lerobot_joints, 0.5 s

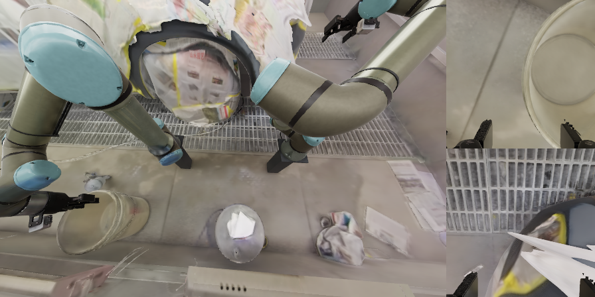R joints 46 -126 111 -97 -71 -40, 378 -458 826, 48 0 -88, 0 100 0, 88. L joints 219 -90 121 -119 -90 107, -368 642 529, 2 -3 -100, -39 92 -4, 62. Camera -352 5 1147, 43 4 -90, 5 -100 -2
{"right_j1.pos": 45.8, "right_j2.pos": -126.3, "right_j3.pos": 111.1, "right_j4.pos": -96.5, "right_j5.pos": -70.8, "right_j6.pos": -39.9, "right_grip.pos": 100, "left_j1.pos": 218.8, "left_j2.pos": -90.0, "left_j3.pos": 121.3, "left_j4.pos": -118.9, "left_j5.pos": -89.9, "left_j6.pos": 106.9, "left_grip.pos": 71}

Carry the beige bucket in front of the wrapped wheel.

{"right_j1.pos": 45.8, "right_j2.pos": -126.3, "right_j3.pos": 111.1, "right_j4.pos": -96.5, "right_j5.pos": -70.8, "right_j6.pos": -39.9, "right_grip.pos": 100, "left_j1.pos": 221.4, "left_j2.pos": -86.5, "left_j3.pos": 119.4, "left_j4.pos": -120.8, "left_j5.pos": -91.1, "left_j6.pos": 108.4, "left_grip.pos": 70}
